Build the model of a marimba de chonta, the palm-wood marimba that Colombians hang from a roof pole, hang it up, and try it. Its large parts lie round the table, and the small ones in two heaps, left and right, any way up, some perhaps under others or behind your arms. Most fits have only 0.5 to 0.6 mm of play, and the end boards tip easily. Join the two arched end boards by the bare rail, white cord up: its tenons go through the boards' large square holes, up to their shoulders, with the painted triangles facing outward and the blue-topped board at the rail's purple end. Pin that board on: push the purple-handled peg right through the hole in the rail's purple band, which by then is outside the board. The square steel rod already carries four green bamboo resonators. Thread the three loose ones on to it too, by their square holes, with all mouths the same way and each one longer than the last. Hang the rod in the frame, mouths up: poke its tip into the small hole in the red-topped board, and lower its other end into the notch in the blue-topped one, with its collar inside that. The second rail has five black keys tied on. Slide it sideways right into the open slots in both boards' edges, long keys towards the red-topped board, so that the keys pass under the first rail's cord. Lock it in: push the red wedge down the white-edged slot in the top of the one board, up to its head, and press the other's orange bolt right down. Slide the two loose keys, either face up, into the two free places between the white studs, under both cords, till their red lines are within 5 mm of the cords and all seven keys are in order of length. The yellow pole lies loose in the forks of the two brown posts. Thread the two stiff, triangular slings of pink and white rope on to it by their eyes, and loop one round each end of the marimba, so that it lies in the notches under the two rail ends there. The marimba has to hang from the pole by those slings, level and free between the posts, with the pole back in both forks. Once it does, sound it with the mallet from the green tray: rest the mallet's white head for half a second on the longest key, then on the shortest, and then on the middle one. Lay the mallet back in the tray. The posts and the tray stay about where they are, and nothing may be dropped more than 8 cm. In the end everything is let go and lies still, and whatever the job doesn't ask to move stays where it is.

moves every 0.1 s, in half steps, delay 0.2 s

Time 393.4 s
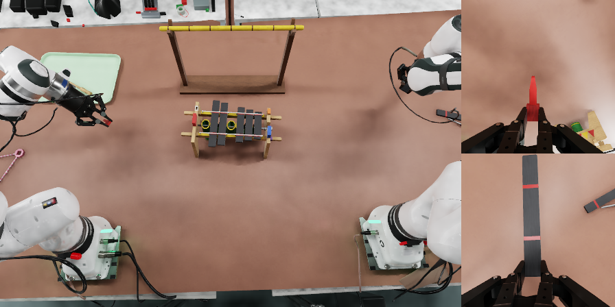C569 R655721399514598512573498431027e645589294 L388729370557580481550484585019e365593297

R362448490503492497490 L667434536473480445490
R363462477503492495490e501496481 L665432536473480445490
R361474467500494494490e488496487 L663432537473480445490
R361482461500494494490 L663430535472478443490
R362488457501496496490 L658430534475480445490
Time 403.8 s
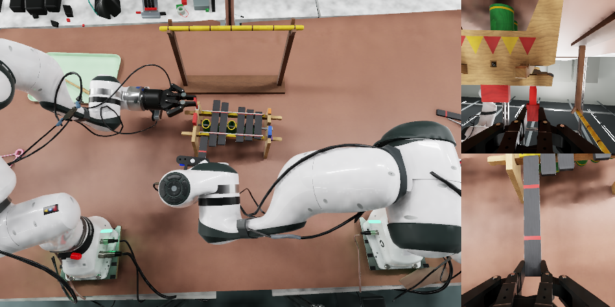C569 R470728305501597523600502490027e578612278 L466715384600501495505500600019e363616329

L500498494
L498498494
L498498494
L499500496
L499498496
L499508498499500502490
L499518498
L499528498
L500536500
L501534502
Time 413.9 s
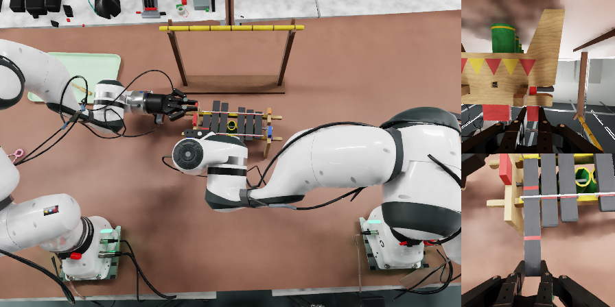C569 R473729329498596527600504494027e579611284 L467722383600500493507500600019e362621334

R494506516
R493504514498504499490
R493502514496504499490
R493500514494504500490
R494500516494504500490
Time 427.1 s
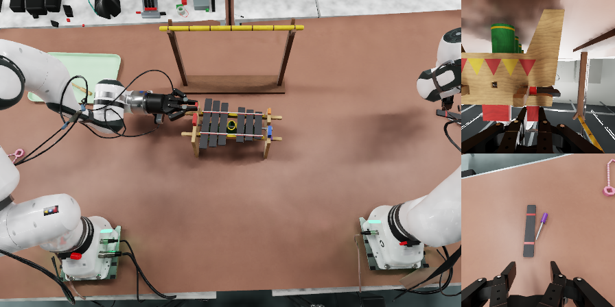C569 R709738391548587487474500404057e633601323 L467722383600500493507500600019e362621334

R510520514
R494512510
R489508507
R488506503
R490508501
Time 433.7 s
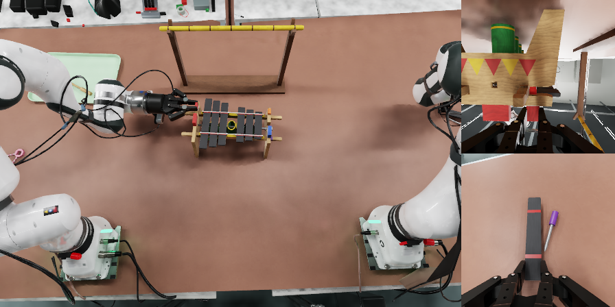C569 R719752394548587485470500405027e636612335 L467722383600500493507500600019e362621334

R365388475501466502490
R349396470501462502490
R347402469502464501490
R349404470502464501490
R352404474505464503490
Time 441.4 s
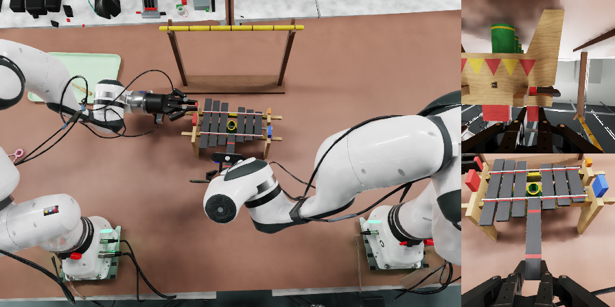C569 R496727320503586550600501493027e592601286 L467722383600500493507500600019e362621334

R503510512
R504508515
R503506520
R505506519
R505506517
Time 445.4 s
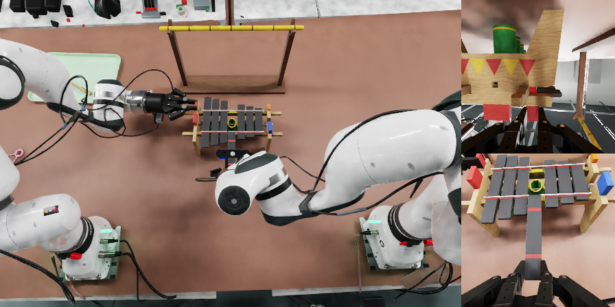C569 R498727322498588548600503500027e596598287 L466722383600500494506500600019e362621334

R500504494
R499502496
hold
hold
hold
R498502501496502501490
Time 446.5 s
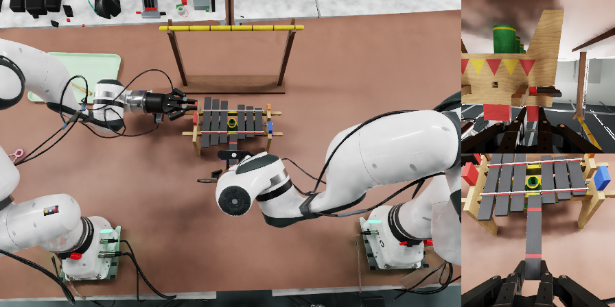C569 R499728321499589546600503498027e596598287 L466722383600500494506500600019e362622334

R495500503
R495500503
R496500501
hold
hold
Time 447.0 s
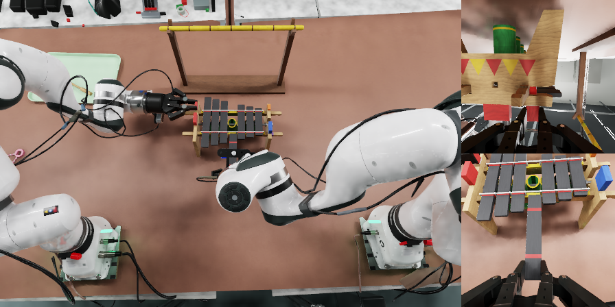C569 R499728321498589545600502499027e596598287 L466722383600500494506500600019e362622334

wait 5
R499500504
R500502506
R498502509501500498490
R499502511
R499502511
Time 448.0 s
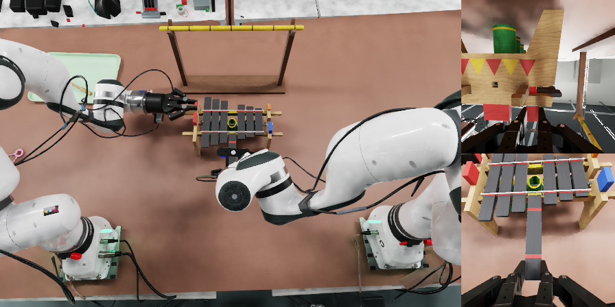C569 R498728322498590544600502500027e596598287 L466722383600500494506500600019e362622334

R499504513
R499506513
R499506513
R499506513
R499506513
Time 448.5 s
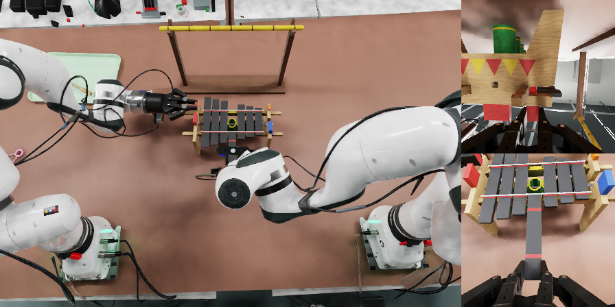C569 R498727323498590545600502500027e596598288 L466722383600500494506500600019e362622334

R499506513
R499506513
R499506513
R499506513
R499504513
R501502510
R501500510
R500498508
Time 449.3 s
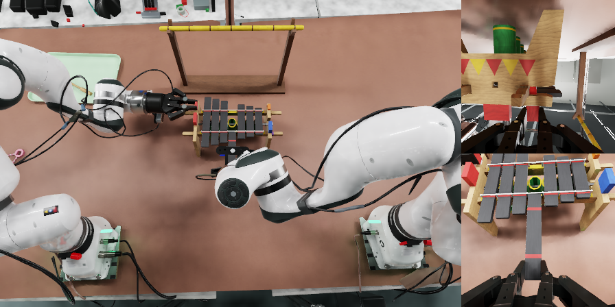C569 R498729323499590544600502500027e596599288 L466722384600500494506500600019e362622334

R499494498
R498494486
R499494482
R502494483
R500494485
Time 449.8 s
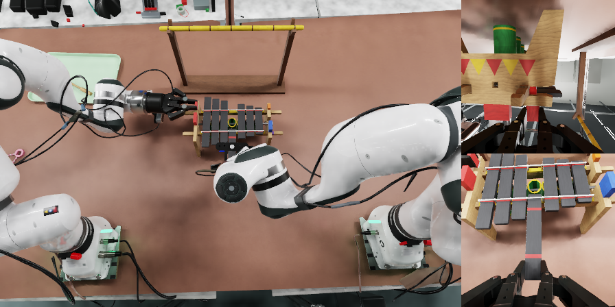C569 R498729326500590545600501499027e595599289 L466722384600500494506500600019e362622334

R501494487
R500494492
R500494494
R501494496
R501494498
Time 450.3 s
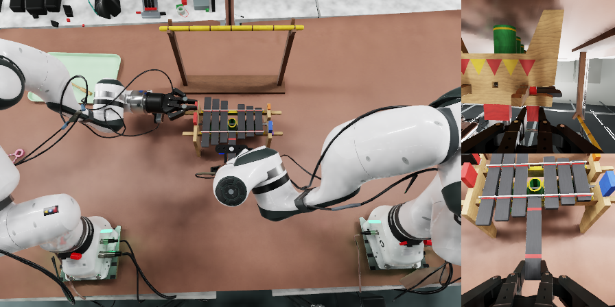C569 R498729325500589545600500500027e595599288 L466722384600500494506500600019e362622334

R501494498
R502496499
hold
hold
hold
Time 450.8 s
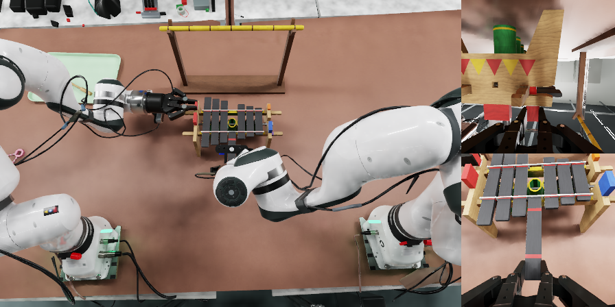C569 R498728324499589545600501499027e595599288 L466722384600500494506500600019e362622334

R502504501
R501504502
R503504503
R503506503
R503506503
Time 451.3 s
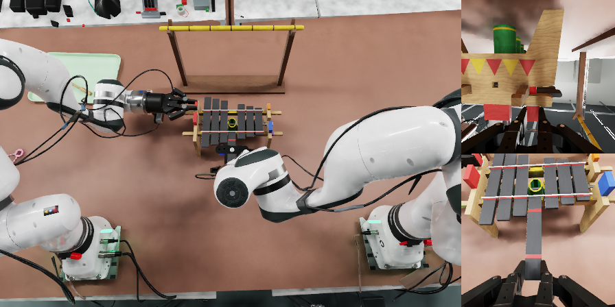C569 R498728324499589545600501500027e596599288 L466722384600500494506500600019e362622334

R502504506
R502504506
R502504506
R505504509
R505504511
R504504515
R503504518
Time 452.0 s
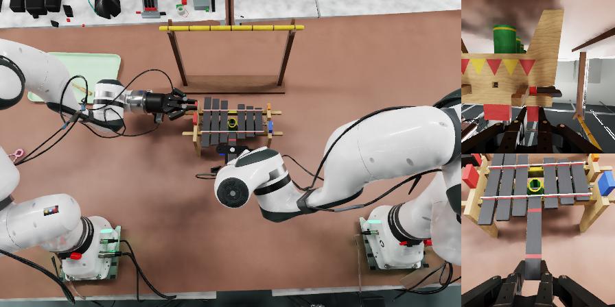C569 R498728325499589545600501500027e596599288 L466722384600500494506500600019e362622334

R502504522
R502504522
R501504518
R501504512
R503504510
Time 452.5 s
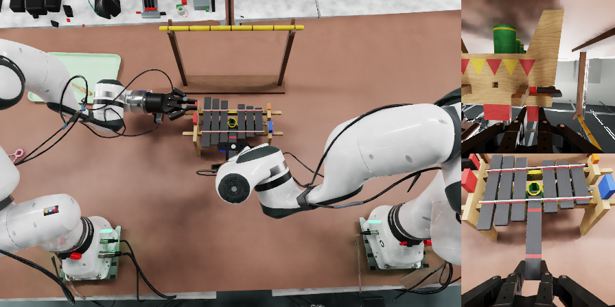C569 R499728327498589545600502499027e596599289 L466722384600500494506500600019e362622334

R502504508
R502504508
R502504508
R502504508
R501504504
R499504502
R498502499
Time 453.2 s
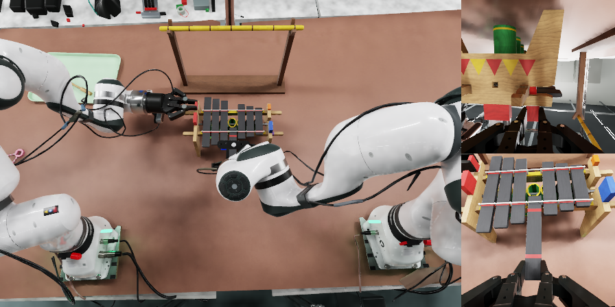C569 R499728328499589545600502499027e596599289 L466722384600500494506500600019e362622334

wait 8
R497502511
R498502521
R497502534
R497500542
R497500544
R496498545
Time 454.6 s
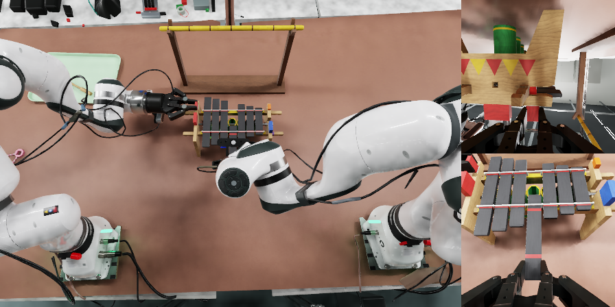C569 R499729331500589545600501500027e595599290 L466722384600500494506500600019e362622334

R496498540501500502490
R495498535
R493496529
R493496521
R493496521
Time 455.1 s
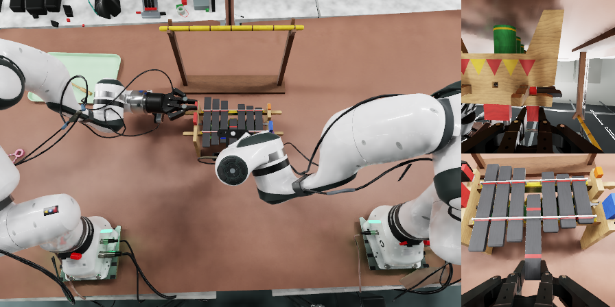C569 R500729338501589545600500499027e595600292 L466722384600500494506500600019e362622334

R493496521503498503490
R494496524
R494496524
R493496521
R494496516
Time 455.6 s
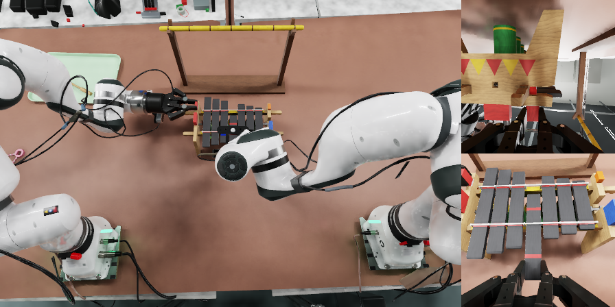C569 R500729341501589546600500499027e594600293 L466722384600500494506500600019e362622334

R493496512
R494496510
R494496508
R494496508
R493496506
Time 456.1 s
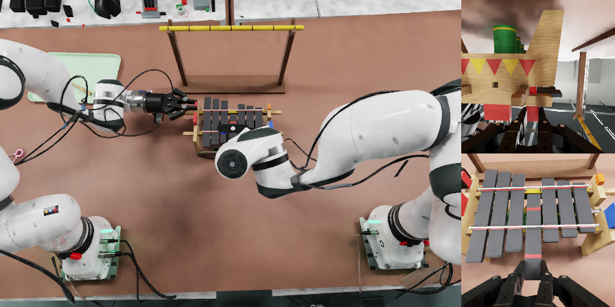C569 R500729342501589546600500499027e594601293 L466722384600500494506500600019e362622334

R495496503
R496496499
R496496499
R498496499
R498496499
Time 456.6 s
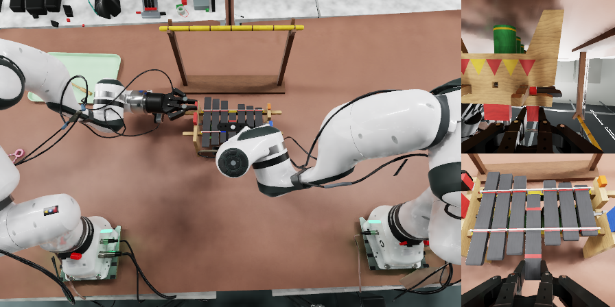C569 R499729343499589546600501500027e594601293 L466722384600500494506500600019e362622334

R498496499
R498496499
R498496499
R498496499
R499496498
R499496498
R499496498
R498496501
R498496501498502501490
R499496502
R499494502496504501490
R497494505496504501490
R497494505494504502490
R497494505494504502490
R499494502494504502490
R497496505494504500490
R498496509494504500490
R499496513
R500496516
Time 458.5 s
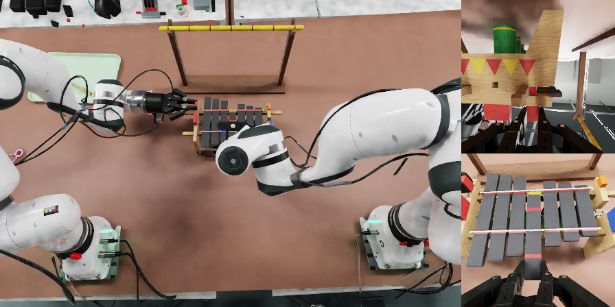C569 R499729344499589545600502499027e594601294 L466722384600500494506500600019e362622334

R501498518
R501500518
R500500516
R500500516
R500500516
R500500516
R500500515
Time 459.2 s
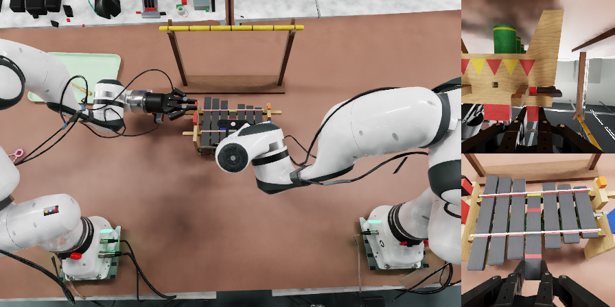C569 R499728345499589545600502498027e594601294 L466722384600500494506500600019e362622334

R499502513
R499502511 L501502496
R500502508 L502502493
R500502508 L502502493
R500502506 L502502493
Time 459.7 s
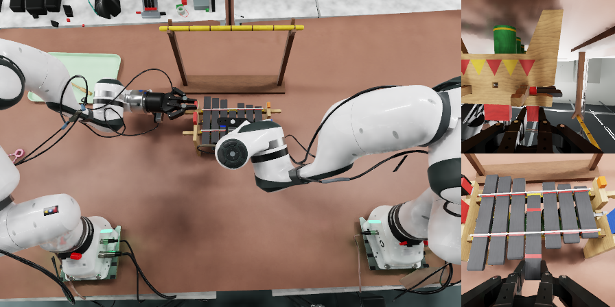C569 R499728346499590544600501499027e595601295 L466722384600501494506499600019e362622334

R500502506 L502502493
R500502506 L504502493
R500502506 L504502491
R502502506 L504502491
R501502504 L504502491
R501502504 L504502491
R501502504 L504502491
L504502491
L504502491
L504502491
L504502491
L504502491
L504502493
R500502500502498499490 L502502493
L503502495
R500502500504496499490 L503502495
R500502500504494499490 L503502495
R502502499504494501490 L503502495
R502504499506494500490 L503502495
R501504498506494500490 L503500495
R501502496504496501490 L503500495
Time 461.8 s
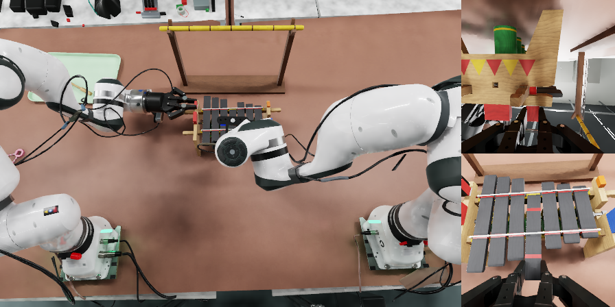C569 R499728347500590544600501499027e594601295 L466722385600501494506499600019e362622334

R500500492 L503500495
R499500490 L503500495
R499500490 L503500495
R499500490 L503500495
R499500490 L503500495
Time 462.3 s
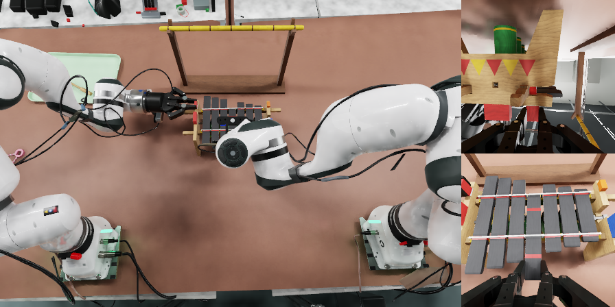C569 R499729348500589545600500501027e594601295 L466722385600501494506499600019e362622334

R499500490 L503500495
R499500490 L503500495
R499498490 L503500495
R499498490 L503500495
R500498492 L503500495
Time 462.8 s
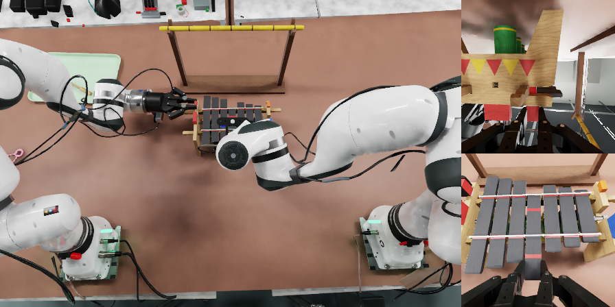C569 R499729348499588547600500501027e594601295 L466722385600501494506499600020e362622334

R502498493 L503500495
R503498495 L503500495
R503498495 L503500495
R503498495 L503500495
R503500497 L503500495
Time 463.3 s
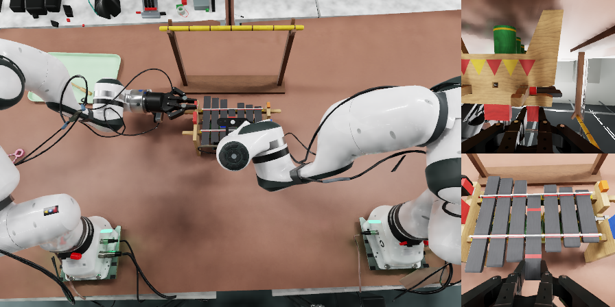C569 R499729347498589546600501501027e594601295 L466722385600501494506499600019e362622334

R503500497 L503500495
L503500495
L503500495
L503500495
L503500495
R502500499 L503500495
R502500501 L503500495
R503500505 L503500495
R503500505 L503500495
R503500510 L503500495
R503500512 L503500495
R503500512 L503500495
R503500512 L503500495
R503500512 L503500495
R503500512 L503500495
R503500512 L503500495
R503500512 L503500495
R503500510 L503500495
R503500510 L503500495
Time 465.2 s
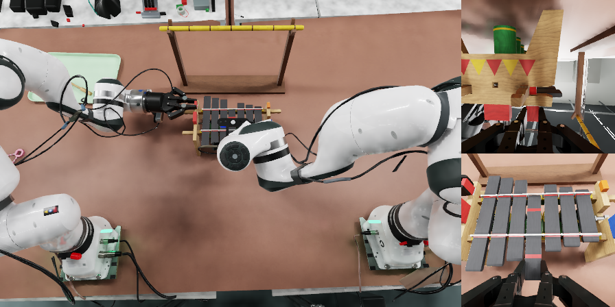C569 R499729347498589546600502501027e594601294 L466722385600501494506499600019e362622334

R502500508 L503500495
R502500506 L503500495
L503500495
L503500495
L503500495
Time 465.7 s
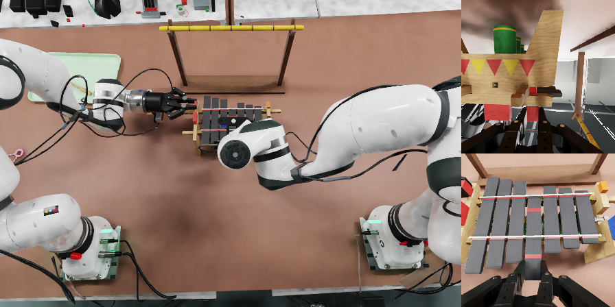C569 R499729348498589546600501501027e595601295 L466722385600501494506499600019e362622334

L503500495
L503500495
R500502500500502500514 L503500495
R500502500500502500508 L503500495
R500502500500502500508 L503500495
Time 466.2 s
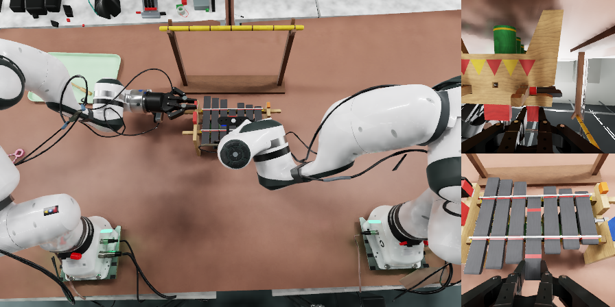C569 R499729348498589546600501502027e595601295 L466722385600501494506499600019e362622334

L503500495
R501504496 L503500495
R502506491 L503500495
R502506491 L503500495
R499506490 L503500495
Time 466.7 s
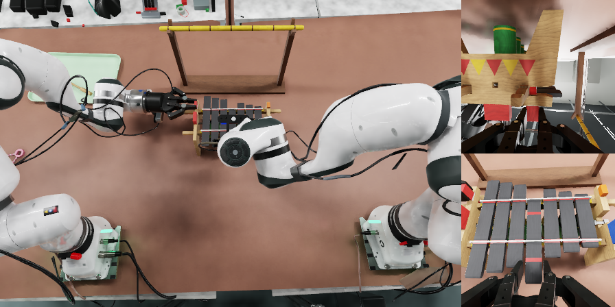C569 R499728349498589546600502501035e595601295 L466722385600501494506499600019e362622334

R499506490 L503500495
R500506492 L503500495
R500506494 L503500495
R501504498 L503500495
R500504477 L503500495
R501502458496502501500 L503500495
R502506448482502501500 L503500495
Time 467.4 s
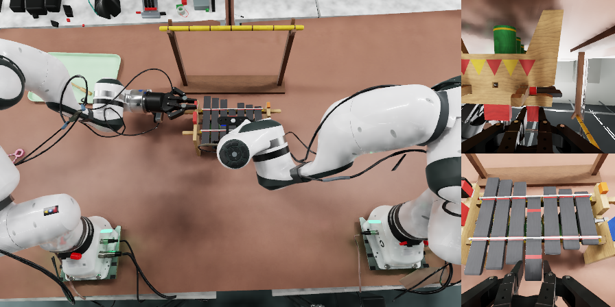C569 R499729348499589546600501501035e594601295 L466722385600501494506499600019e362622334

R504508447469504500500 L503500495
R507508459461502500500 L503500495
R507506473457500501500 L503500495
R506498490471498502500 L503500495
R501494504485498504500 L503500495
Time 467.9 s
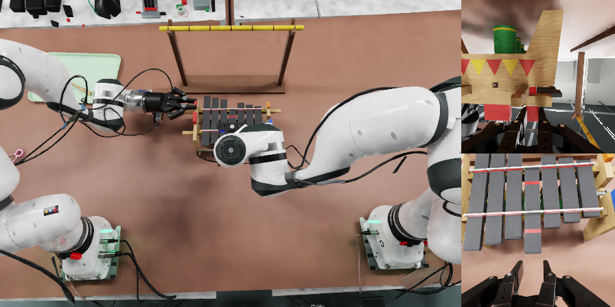C569 R499732336501597525600500498035e595601295 L466722385600501494506499600019e362622334

R496492507495498503465 L503500495
R495490503499496502465 L503500495
R493490504499496504465 L503500495
R494490508499496504480 L503500495
R496490509501498504495 L503500495
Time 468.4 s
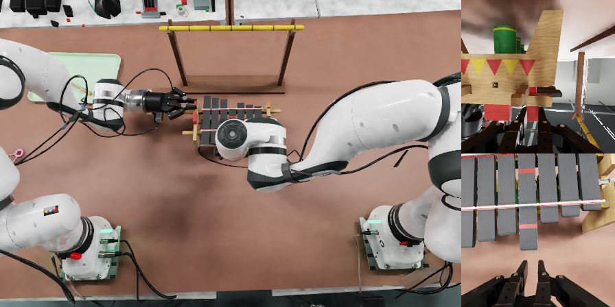C569 R500732335501598521600500498005e595601297 L466722385600501494506499600019e362622334

R496492509 L503500495
R497494505 L503500495
R498496501 L503500495
L503500495
L503500495
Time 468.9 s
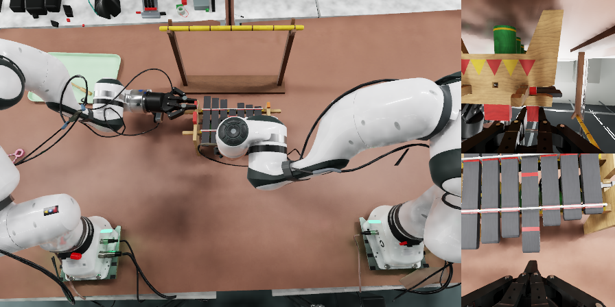C569 R499731337499598521600501499000e596601297 L466722385600501494506499600019e362622334

L503500495
L503500495
R503502512 L503500495
R504500524 L503500495
R503500534 L503500495
R501502541 L503500495
R499502542 L503500495
R496502538 L503500495
